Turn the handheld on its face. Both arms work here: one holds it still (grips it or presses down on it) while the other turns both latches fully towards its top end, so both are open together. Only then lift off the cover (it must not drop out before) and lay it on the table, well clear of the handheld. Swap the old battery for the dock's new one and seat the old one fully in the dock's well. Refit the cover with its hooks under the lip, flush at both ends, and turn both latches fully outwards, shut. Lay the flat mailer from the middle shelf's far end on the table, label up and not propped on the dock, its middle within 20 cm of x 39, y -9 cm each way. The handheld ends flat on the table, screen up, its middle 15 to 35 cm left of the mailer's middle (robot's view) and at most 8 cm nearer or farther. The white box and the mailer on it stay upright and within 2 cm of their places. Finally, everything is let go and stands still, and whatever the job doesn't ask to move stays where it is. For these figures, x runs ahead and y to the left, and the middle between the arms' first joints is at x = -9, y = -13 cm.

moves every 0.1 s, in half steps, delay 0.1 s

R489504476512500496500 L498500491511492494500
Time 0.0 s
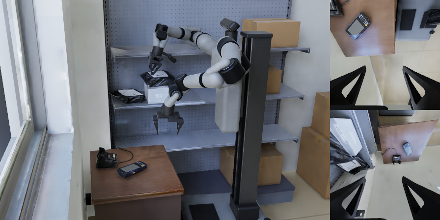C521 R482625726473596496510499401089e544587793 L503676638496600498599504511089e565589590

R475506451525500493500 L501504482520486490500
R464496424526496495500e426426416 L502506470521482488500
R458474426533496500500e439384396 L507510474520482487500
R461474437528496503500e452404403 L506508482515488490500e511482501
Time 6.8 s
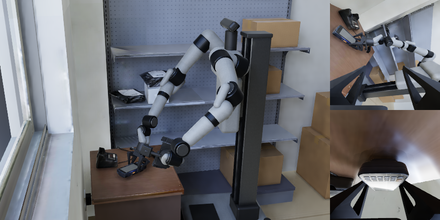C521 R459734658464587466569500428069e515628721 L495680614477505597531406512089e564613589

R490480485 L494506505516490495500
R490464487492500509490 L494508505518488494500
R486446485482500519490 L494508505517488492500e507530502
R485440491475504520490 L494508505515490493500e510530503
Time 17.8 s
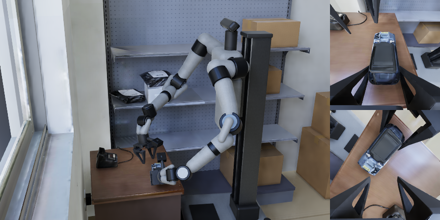C521 R482719652522596483437501422065e518640733 L495732636488555583599498516068e569649604

R527516509497496492500 L497510512
R528514503495496494500 L501510502
R531512501493496495500 L500512500
R524512504496498495500 L501508502
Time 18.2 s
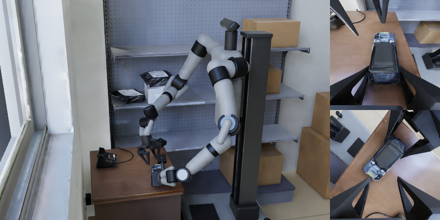C521 R487721653527594481439501421065e520642735 L495734637487554583599498517068e568651606

R518510504496498495500 L500504503
R517508502496498495500 L503506500
R514508502 L503506500
R514506502496498498500 L503506500
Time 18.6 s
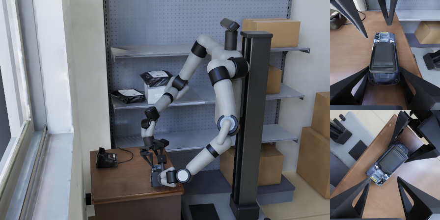C521 R490723655529594480440502420065e521643737 L495734638487554583599499517068e568652607

R514504499 L504506499
R516506500498498497500 L504508499
R516508500496498495500 L506508498
R511506501 L506508498
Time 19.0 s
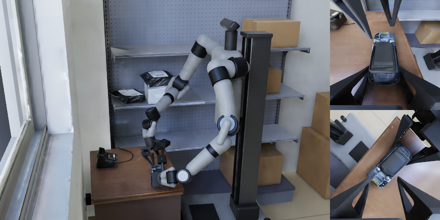C521 R492723654531593479441501419065e521643738 L495735638486554583599499517068e567652607

R506504501 L506506498
L506506498
L506506498
L506506498
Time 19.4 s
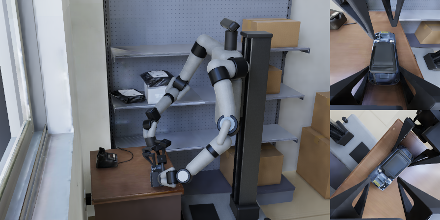C521 R493724655532592478442501419065e522644738 L495735638486554583599499517068e567652607

L506506498
L503506498
L503504498
L503502498
hold
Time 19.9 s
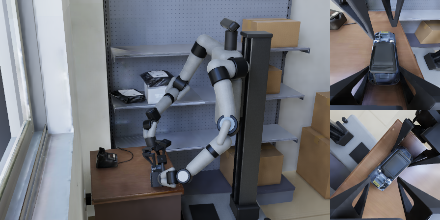C521 R493724654532592478441501419065e522644738 L495735638486554583599500517068e567652607

hold
hold
R490506497505500506460
R481510492509500511460
R479512489511500514460
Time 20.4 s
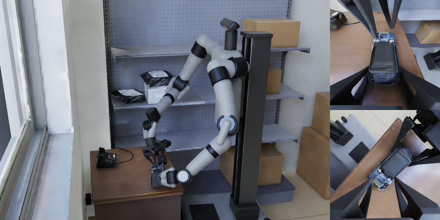C521 R492726655529594481441502419031e521644737 L495735638486554583599499517067e567652607

R481508482510500515469
R489508489506500511485
R496510495
R494510499
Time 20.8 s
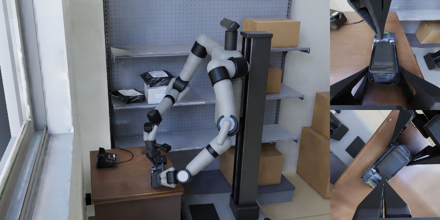C521 R490727652523596484441501419000e521644733 L495735638486554583599499517067e567652607

R493512501
R497512502
R502512506
R503516513
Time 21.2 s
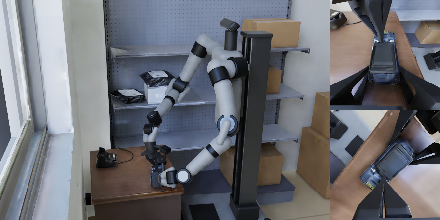C521 R490730653523596484441501419000e521644733 L495735638486554583599499517067e567652607

R507520515
R505520516499518498500
R504520515499534496500
R507520515498540494500
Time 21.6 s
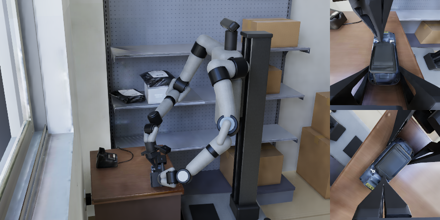C521 R490730653522595479433499425000e523645734 L495735638486554583599499517067e567652607

R507520515499540496500
R507520515501542494500
R507520515501540494500
R507520515499540496500
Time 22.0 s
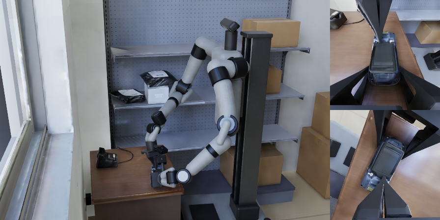C521 R489730652517594471416499446000e527650737 L495735638486554583599499517067e567652607

R508520517499540496500
R510522515502540496500
R511522517502540496500
R510522515502542496500
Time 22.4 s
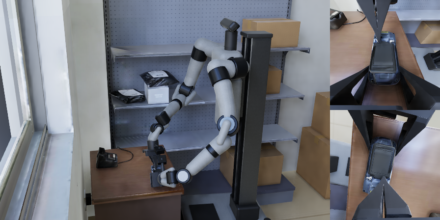C521 R489729652509593465404498471000e531654738 L495735638486554583599499517067e567652607

R512522516503540495500
R512522516505540493500
R514522515503540495500
R514522515503540495500
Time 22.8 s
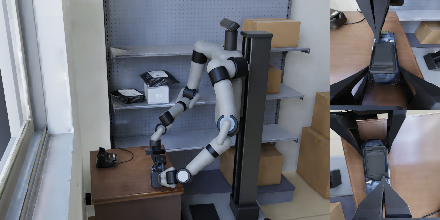C521 R488729651499593463400498498000e537659736 L495735638486554583599499517067e567652607

R514522515505540493500
R514522515507540492500
R514522515508540494500
R515522513508540494500
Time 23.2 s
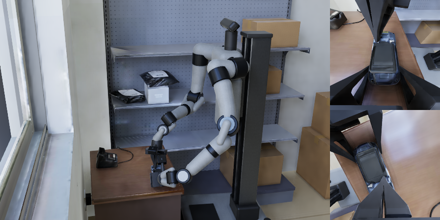C521 R488729651490593465403499526000e543663730 L495735638486554583599499517067e567652607

R515522513507540492500
R517522512507540492500
R517522512508540491500
R516520510508540491500
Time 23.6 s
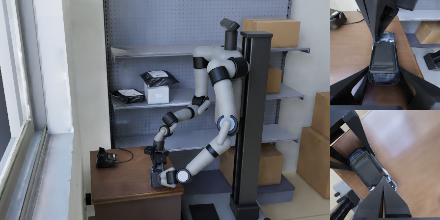C521 R487730651482594471414499552000e550666722 L495735638486554583599499517067e567652607

R517520509505524491500e524504466 Le498500501
R517520509505508493500e507502492 Le498500501
R516520510505500493500e495500507 Le498500501
R516520510504500492500e493500511 Le498500501
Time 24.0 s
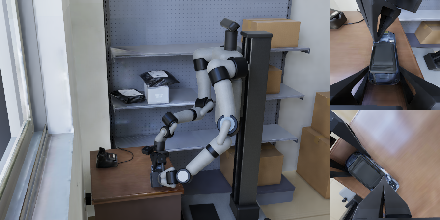C521 R487730651480595475420499560000e553667716 L495735638486554583599499517067e567652607

R513518510505516493500
R511512507505516493500
R508508504504506492500
R503498500503500495500
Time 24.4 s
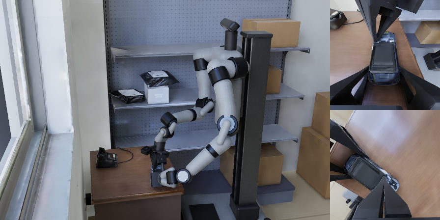C521 R486730651480595478425499566000e553666714 L495735638486554583599499517067e567652607

R498486497
R512480499
R522480503
R524482501
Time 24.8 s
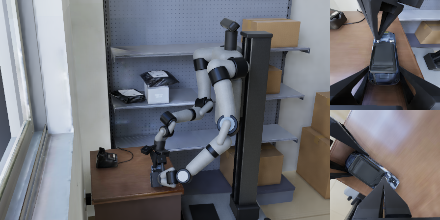C521 R488726651480596479425499566000e553666714 L495735638486554583599499517067e567652607

R518498506e507504509 Le498500501
R518504506
R510500503e502502506 Le498502501
R511500501
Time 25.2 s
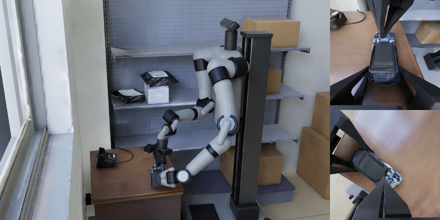C521 R491727652482596478425500566000e554667716 L495735638486554583599499517067e567652607

R508502501e501502504 Le498500501
R511500501
R512500503
R508500501e504502505 Le498502501
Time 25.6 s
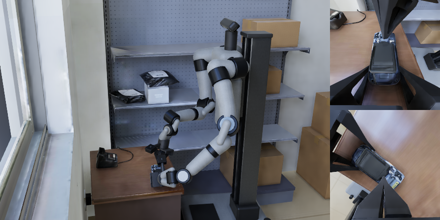C521 R493727653482596478425500566000e555668717 L495735638486554583599499517067e567652607

R510502503
R504500502e499500506 Le498502501
R507498502
R510500503
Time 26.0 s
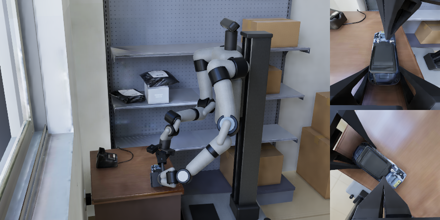C521 R495728653482596478425501566000e556668717 L495735638486554583599499517067e567652607

R507498502e501502504 Le498502501
R508500501
R504498499
hold
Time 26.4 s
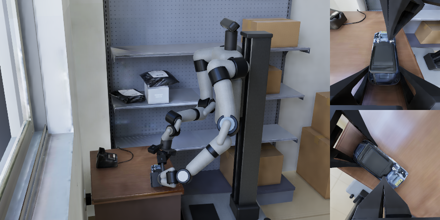C521 R496728653482596479425500566000e557668718 L495735638486554583599499517067e567652607

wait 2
R498504501
R497510502
R499512506
R505516506
R502512506e499502506 Le498502501
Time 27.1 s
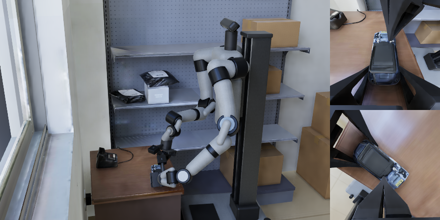C521 R496729653482596478424501565000e557668718 L495735638486554583599499517067e567653607

R505514509
R503512508e499502508 Le498500501
R507518512
R507518512498484501500
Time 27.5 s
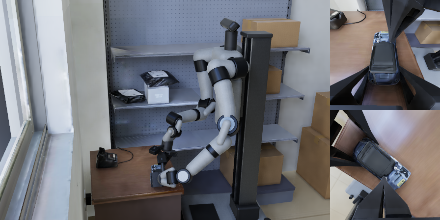C521 R497730653481596478425500566000e556668721 L495735638486554583599499517067e567653607

R510518513498468501500
R510520515499460498500
R507518515499462498500
R505518516499462498500
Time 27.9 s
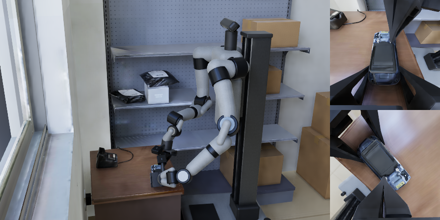C521 R497730653485594470411500546000e549666730 L495735638486554583599499517067e567653607

R508518517500460500500
R506518518502460499500
R506518518500462497500
R505518516502462496500
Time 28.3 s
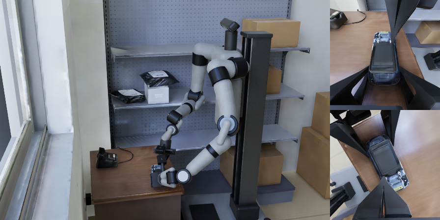C521 R498730653492593465402499520000e540660738 L495735638486554583598499517067e567653607

R505518516503460498500
R504518518503460498500
R505518519503462498500
R506518518506462498500
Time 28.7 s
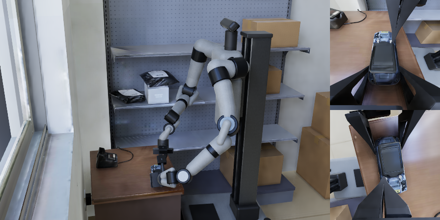C521 R498730653502593462400499493000e532653742 L494735637486554583598499518067e567652607

R506518518506462498500
R506516518506460498500
R506516518507460499500
R505516516510462500500
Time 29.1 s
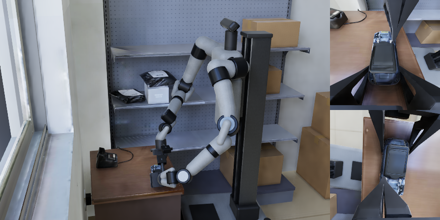C521 R498730654511593465406498465000e526647743 L494735637486554583598499518067e567652607

R505516516510462500500
R505516516508462501500
R505516516508462501500
R505514516508462501500
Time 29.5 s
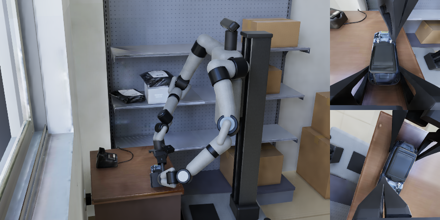C521 R498730654518594472419498441000e522642741 L494735637486554583598499518067e567652607

R507514515510462503500
R505512513510462503500
R504510512511462504500
R503508508507476502500
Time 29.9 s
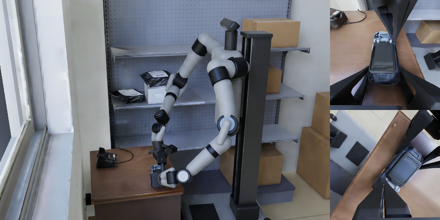C521 R498730655522596481438498422000e520639738 L494735637486554583598499518067e567652607

R501502502506492501500
R499492496
R497484492
R496476488498510494515
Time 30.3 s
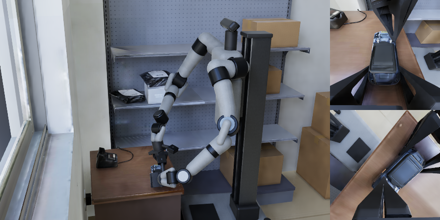C521 R499729654522596483440500420000e519638737 L495735637486554583598499517067e567652607

R491472492494524492515
R488480491490530490524
R489494499490532490514
R495502497487532490516
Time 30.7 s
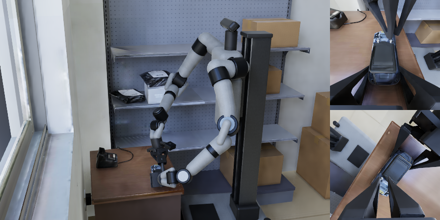C521 R497725652524593473427499432024e520639739 L495735637486554583598499517067e567652607

R497500492485532491510
R492502493485532491515
R492504493485532491511
R492504493487532493515
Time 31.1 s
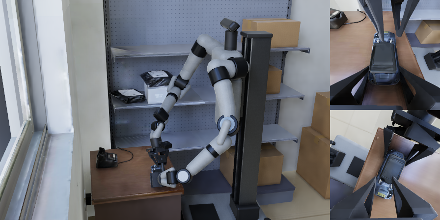C521 R496725649522588458413498450043e524644743 L495735637486554583598499517067e567652607

R494502492487532493510
R494500492485532491514
R492502493485532491510
R493504495487530490515
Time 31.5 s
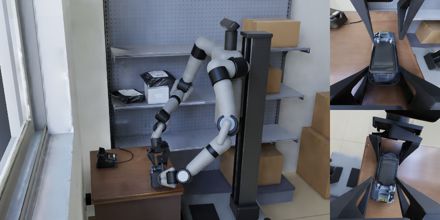C521 R495725647515582445404498471060e528649745 L495735637486554583598499517067e567652607

R495504494485530491511
R496502495492518496506
R501504502499506498500
hold
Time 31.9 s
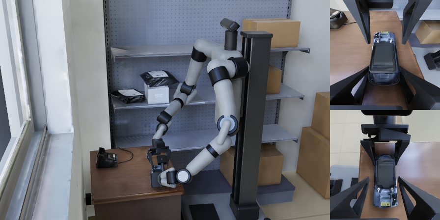C521 R495726646511578439401501483070e533654746 L495735637486554583598499517067e567652607

R496498501
R496498501
R494498502
R496498501
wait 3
Re522520498
Re544540491
R512504499e557548486
R516506495e562550479
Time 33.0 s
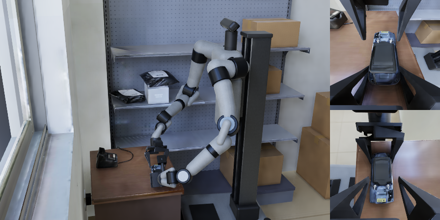C521 R493726647510579439401500484070e538658745 L495735637486554583598499517067e567652607

R505500496e566550471
R492498506e570548466
R498500507e576546461
R506506508e578544454
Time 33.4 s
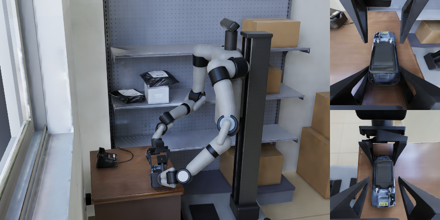C521 R494725645510578438401500483070e547665740 L495735637486554583598499517067e567652607

R501508512e578538447
R498506514
R498506514
R497508515
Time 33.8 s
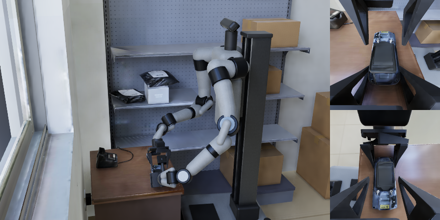C521 R495724644511577437401500484070e555669735 L495735637486554583598499517067e567652607

R494508515
R501504507
hold
R498502504
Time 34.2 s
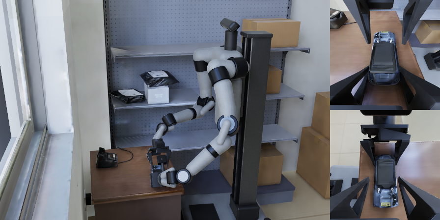C521 R494726646511578438401501484070e557670734 L495735637486554583598499517067e567652607

R495500504
hold
hold
hold
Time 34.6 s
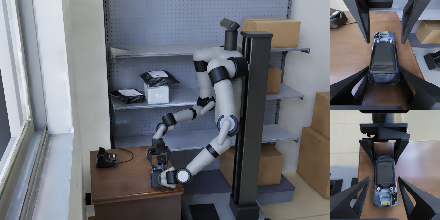C521 R494726647510578439401501484070e558670734 L495735637486554583598499517067e567652607

hold
R498510494488500497500
R494520489472502494500
R498526494481502495500
R503524498
R499512496
